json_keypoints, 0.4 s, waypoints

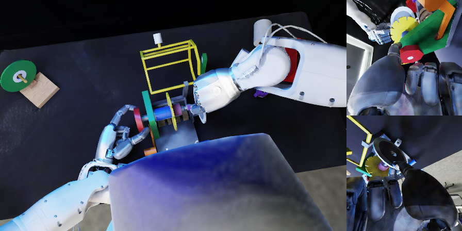R 364 -70 172, 19 15 -97, 8 -99 -14, 1, tips -41 -89 195, -40 -97 194, -26 -75 100, -5 -78 94, 13 -85 83. L 351 112 114, 39 -91 -13, 88 41 -24, 69, tips -52 59 199, -54 142 200, -25 76 99, -4 78 94, 15 84 84. Camera 175 37 814, 25 -3 -97, -13 -99 0
{"right": {"points": [341.2, -88.4, 288.1, 363.5, -59.7, 173.3, 365.2, -80.9, 170.3], "thumb": [-40.6, -88.7, 194.9], "index": [-39.5, -97.1, 194.2], "middle": [-25.7, -75.4, 100.1], "ring": [-4.7, -78.0, 93.8], "little": [13.4, -84.8, 83.3]}, "left": {"points": [303.7, 221.4, 129.7, 389.6, 130.5, 103.0, 311.8, 93.9, 124.3], "thumb": [-52.3, 58.8, 199.1], "index": [-54.0, 142.0, 199.8], "middle": [-24.6, 76.4, 99.2], "ring": [-4.3, 78.5, 94.1], "little": [14.8, 84.1, 84.0]}}

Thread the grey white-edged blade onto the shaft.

{"right": {"points": [337.2, -54.5, 287.5, 359.4, -26.3, 172.5, 361.1, -46.0, 169.7], "thumb": [-40.9, -88.0, 195.3], "index": [-39.8, -97.7, 194.5]}, "left": {"points": [303.8, 221.5, 129.9, 385.0, 128.3, 104.3, 316.4, 96.1, 123.1], "thumb": [-52.3, 58.7, 199.1], "index": [-53.9, 141.7, 199.8]}}
